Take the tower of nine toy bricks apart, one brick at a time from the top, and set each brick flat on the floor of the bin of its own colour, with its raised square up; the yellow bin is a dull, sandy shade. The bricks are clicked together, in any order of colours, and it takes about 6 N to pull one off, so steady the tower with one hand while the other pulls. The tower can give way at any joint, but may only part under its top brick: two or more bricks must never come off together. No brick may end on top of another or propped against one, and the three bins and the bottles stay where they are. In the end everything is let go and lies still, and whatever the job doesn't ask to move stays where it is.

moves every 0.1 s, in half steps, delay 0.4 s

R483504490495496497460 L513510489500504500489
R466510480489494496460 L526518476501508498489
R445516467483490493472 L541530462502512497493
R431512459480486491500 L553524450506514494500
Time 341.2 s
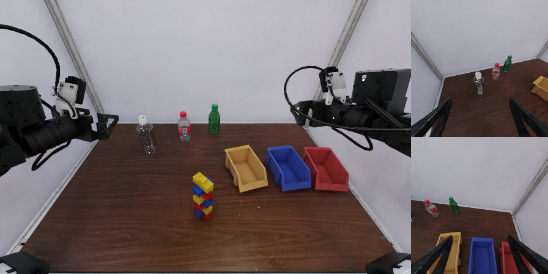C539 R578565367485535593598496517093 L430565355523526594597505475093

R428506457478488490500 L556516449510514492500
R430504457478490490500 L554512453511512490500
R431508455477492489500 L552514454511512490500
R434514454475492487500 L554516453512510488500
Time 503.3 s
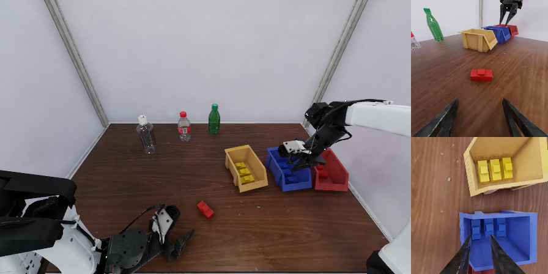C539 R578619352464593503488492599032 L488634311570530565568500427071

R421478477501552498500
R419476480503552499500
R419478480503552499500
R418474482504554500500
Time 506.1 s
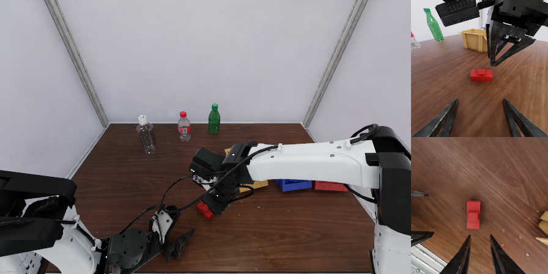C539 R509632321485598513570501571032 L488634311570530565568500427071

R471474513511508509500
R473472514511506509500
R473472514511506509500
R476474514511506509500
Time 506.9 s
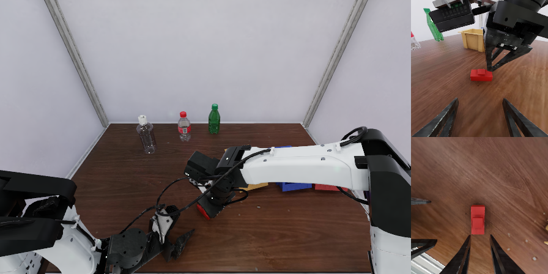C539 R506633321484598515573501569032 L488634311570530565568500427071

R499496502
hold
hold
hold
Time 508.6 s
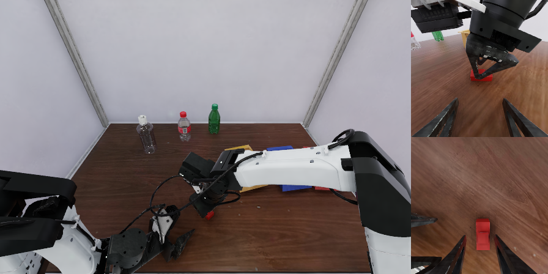C539 R499635324479596520574502567048 L488634311570530565568500427071

R518532497497500494500
R519530495496500491500
R519528495496500491500
R519528495496500491500
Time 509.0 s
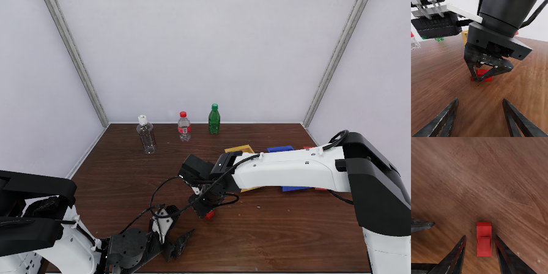C539 R499637325478595521574502567048 L488634311570530565568500427071

R519526495496500491500
R515520495497500494500
R508510498
R505502499
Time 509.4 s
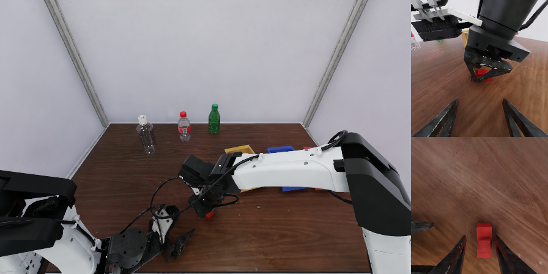C539 R499638325478595521574502567048 L488634311570530565568500427071

hold
R505498503500500500460
R507498504500500500460
R506496506500500500468
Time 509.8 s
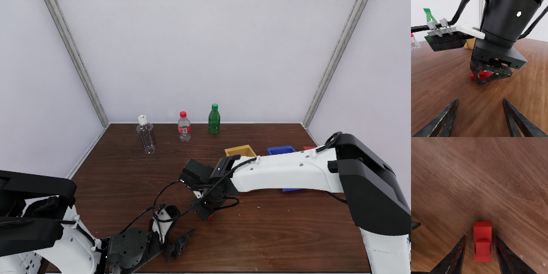C539 R501641324481596519574501567048 L488634311570530565568500427071

R506496506500500500476
R506482506500500500476
R506468506500500500476
R506432506
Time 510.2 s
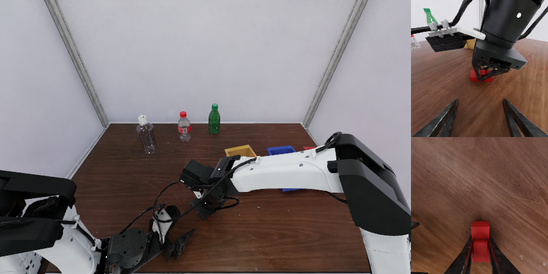C539 R501641324481596519574501567025 L488634311570530565568500427071

R504398505
R500400507
R495414509503498506490
R499436506503498506490
R499446506503498506490
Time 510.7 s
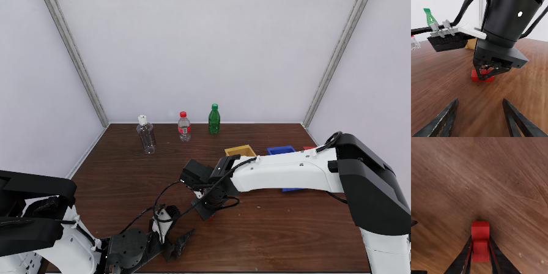C539 R502640323484597518574500567025 L488634311570530565568500427071

R492446509506498510490
R487444511506498513490
R487448511506500513490
R488458509505500512490
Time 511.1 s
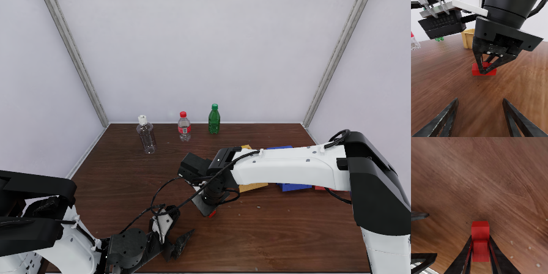C539 R503636323486598517574499567025 L488634311570530565568500427071

R492480505501500505490
hold
R499512497
R502514497
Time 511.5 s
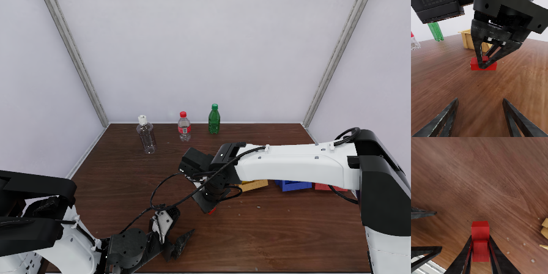C539 R502630324483597519574500567025 L488634311570530565568500427071

R500514496
R499514497
R499514497
R499514497
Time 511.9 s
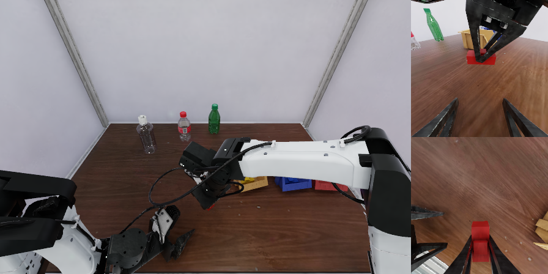C539 R501627325481596520574501567025 L488634311570530565568500427071

R499512497
R501512498
R501510498
R500504500
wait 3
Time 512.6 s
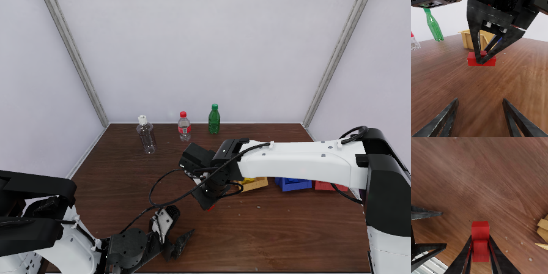C539 R501628325481596519574501567025 L488634311570530565568500427071

R518492501500498500490
R535484504
R560472505500494500490
R582456507502492501490
R589436506504490505490
R588424505505488508490
R585434501503488506490
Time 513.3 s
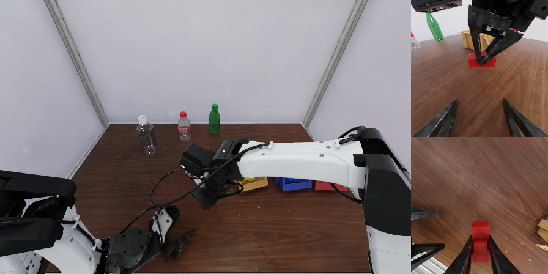C539 R503629325483597518574500568025 L488634311570530565568500427071

R591448500501486503490
R594458498500484500490
R593462497499484497490
R593466499501482498490
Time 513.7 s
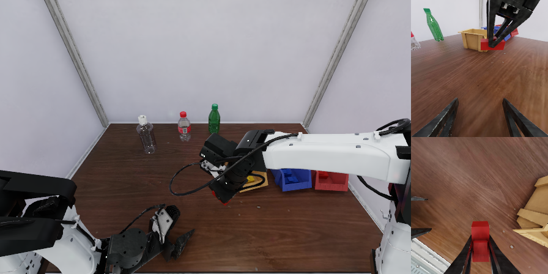C539 R515622328481596519572500569025 L488634311570530565568500427071

R595470500500478500490
R595480500498476499490
R594484502498474499490
R590490502500470500490
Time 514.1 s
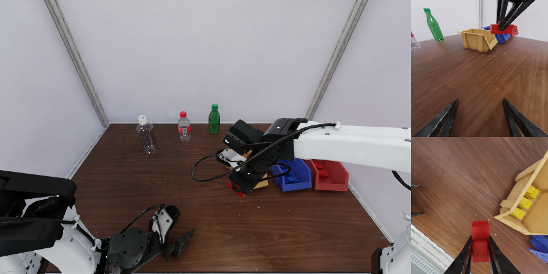C539 R528616330480596519569500572025 L488634311570530565568500427071

R592496501498468499490
R594496502500466500490
R591496503499466502490
R588498501499464502490
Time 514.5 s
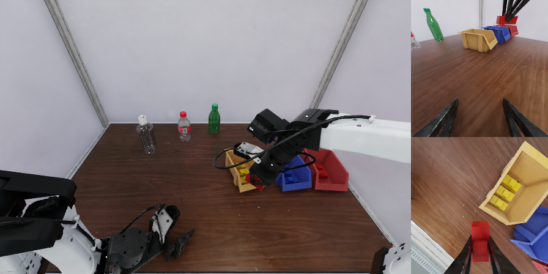C539 R542612334479596517564500576025 L488634311570530565568500427071

R586498500499462502490
R584498499499462502490
R585498497498462503490
R584498496498462503490
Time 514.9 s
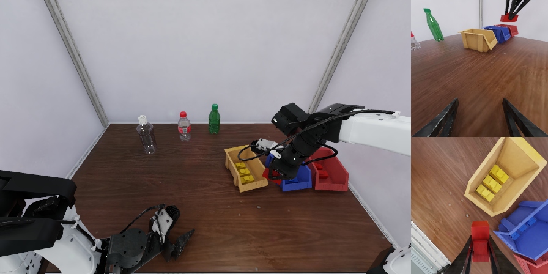C539 R557612338478596515557500582025 L488634311570530565568500427071

R580496498498462503490
R576496501498460503490
R573496506498460503490
R573496510497462505490
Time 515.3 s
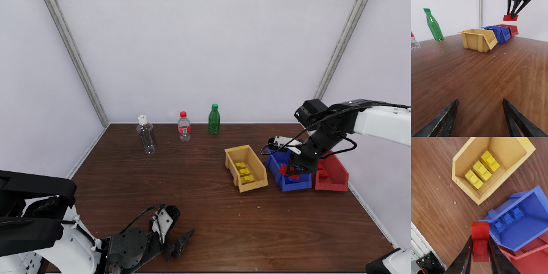C539 R572612342477597512547500588025 L488634311570530565568500427071

R574498509497462505490
R574496509499462506490
R570498507499464506490
R561498503497466505490
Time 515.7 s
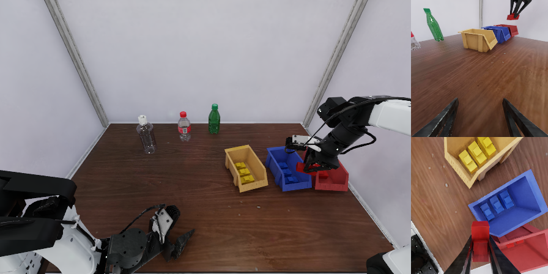C539 R587611345477597509535499594025 L488634311570530565568500427071

R537498496496472507490
R523500493496476507490
R518500490496480507490
R517500491496484507490
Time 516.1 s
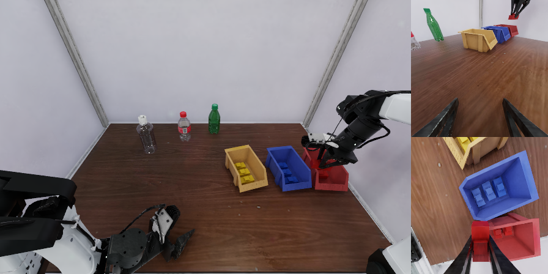C539 R601612349476597507523499597025 L488634311570530565568500427071

R517502494496488507490
R513504494496490507490
R511504493496492507490
R505502491496494507490
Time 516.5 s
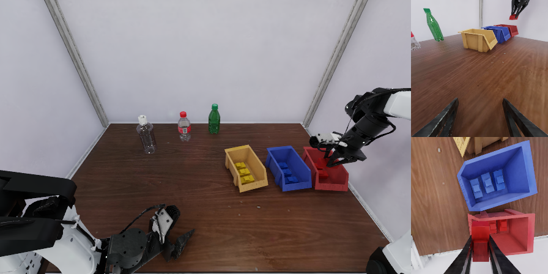C539 R608612351476597505514499599025 L488634311570530565568500427071

R505502491496494507490
R503502490496494507490
R505504491496494507490
R508504491496494507490
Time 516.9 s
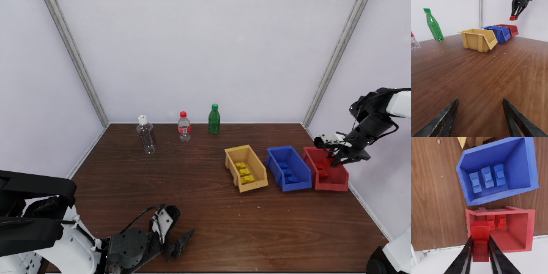C539 R611613352475597504510499599025 L488634311570530565568500427071

R505502491496496507490
R499500490496496507490
R494498490496498507490
R491496488496498507490
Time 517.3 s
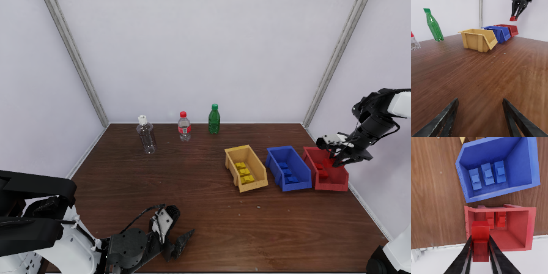C539 R614614353475597503508499600025 L488634311570530565568500427071

R491496488496498507490
R491498488496500507490
R491496488496500507490
R492498490497500505490
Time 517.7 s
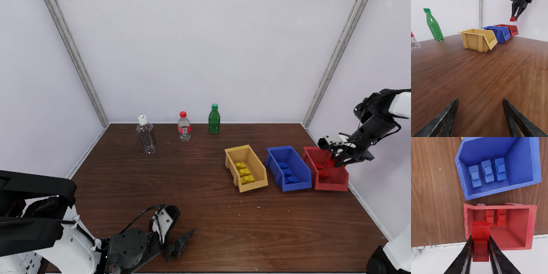C539 R615614353475597503507499600025 L488634311570530565568500427071

R493498491
R494498494
R498500496
R498500499
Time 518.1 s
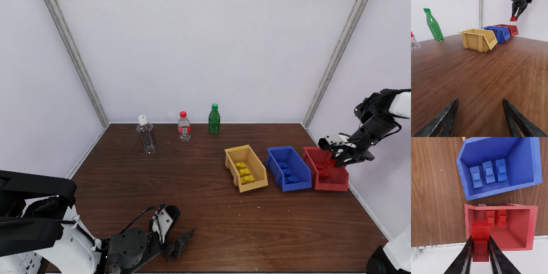C539 R615614352474596502506500600025 L488634311570530565568500427071

hold
hold
R498518496500500500509
R496536495
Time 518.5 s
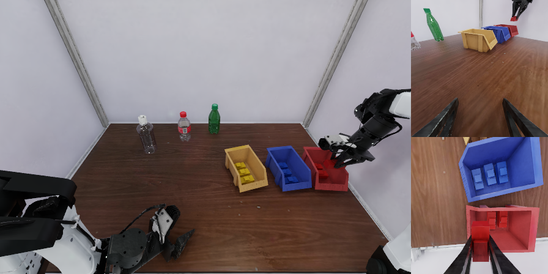C539 R614614352472596501506500600025 L488634311570530565568500427071

R496556495
R497564498
R499566509
R499570513
R501552514
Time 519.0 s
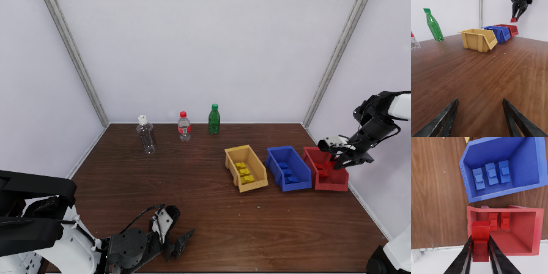C539 R614617351472596500506502600026 L488634311570530565568500427071

R501550514
R500548512
R499552509
R497552505
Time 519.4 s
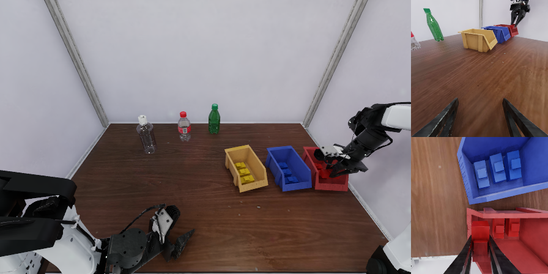C539 R614625349472596500506502600026 L488634311570530565568500427071

R497544505
R497538505
R497534505
R498532503
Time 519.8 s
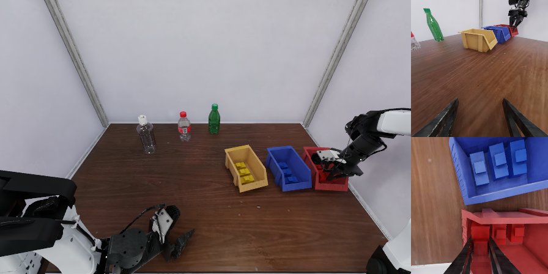C539 R614631350472596501506501600026 L488634311570530565568500427071

R498534503
R498534503
R496534502
R496528500
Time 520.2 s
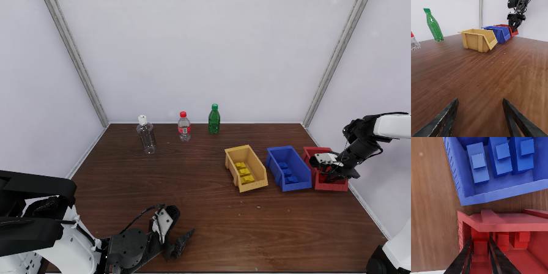C539 R614634351472596502506500600026 L488634311570530565568500427071

R496522500
R497518498
R495516497
R495516497
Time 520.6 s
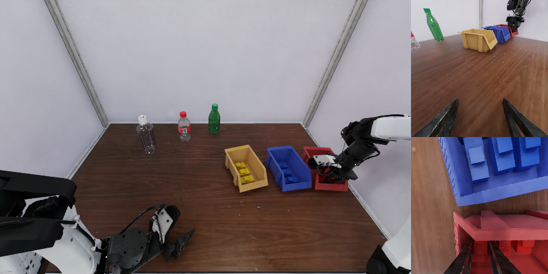C539 R614637352472596501506500600026 L488634311570530565568500427071

R495516497
R496514495
R497510498
R497504501
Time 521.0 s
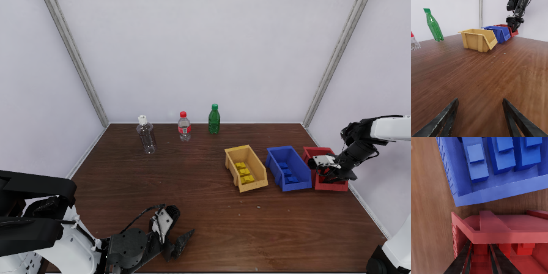C539 R614638352472596502506500600026 L488634311570530565568500427071

R497500501
hold
R498498499500502500514
hold
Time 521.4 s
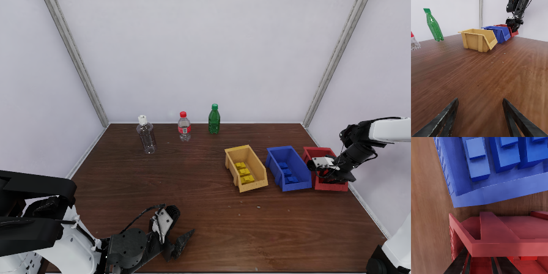C539 R614640352472596502506500600026 L488634311570530565568500427071

R500488504503500499500
R502480508505500499495
R504454514514500496495
R505430519522500494495
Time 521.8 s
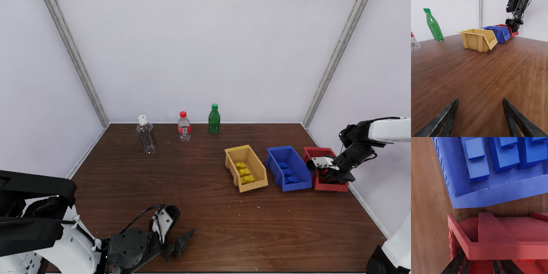C539 R614640352472596502507500600034 L488634311570530565568500427071

R505402515517500494500
R503378511511500497500
R502370504503500499500
R500372496495500501500
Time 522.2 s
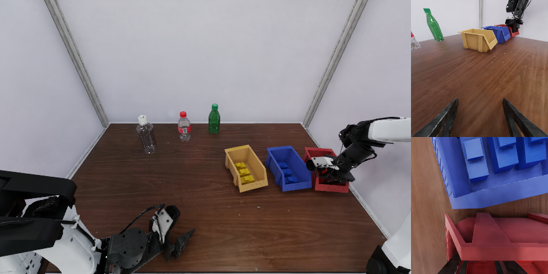C539 R614639352472596503507499600034 L488634311570530565568500427071

R496374479489500503500
R493372473486500504500
R496404472487500502500
R495442474489500503500
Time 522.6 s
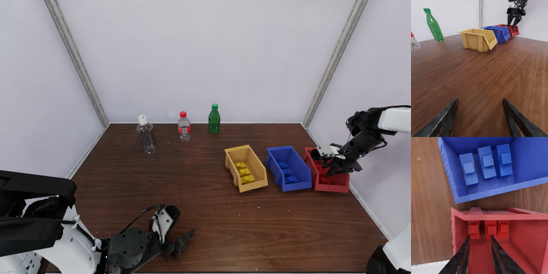C539 R615626355474596507507494600033 L488634311570530565568500427071

R495476474489500503500
R499486483495500501500
R500486493
R502486497
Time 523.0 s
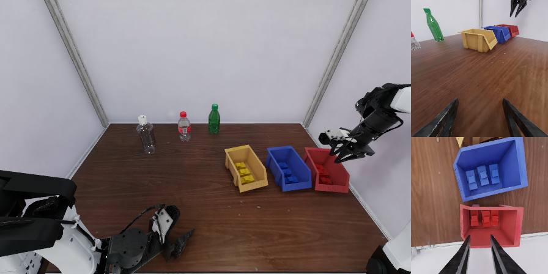C539 R614610355473596505507497600033 L488634311570530565568500427071

R503486499
R503488502
R502490504
R503492502
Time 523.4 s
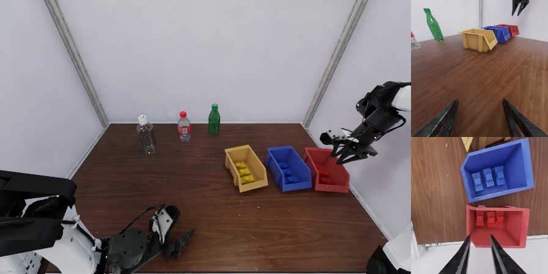C539 R614609352472596500507502600033 L488634311570530565568500427071

R502494501
R502494501
R502496501
R502496501
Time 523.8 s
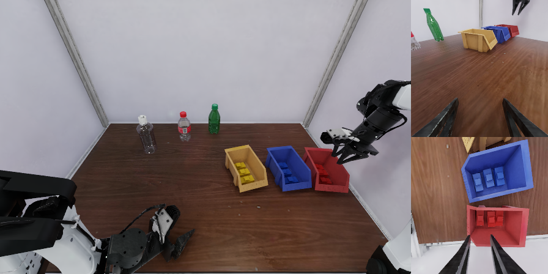C539 R614608352472596500507502600033 L488634311570530565568500427071

R500496500
R500496500
hold
hold
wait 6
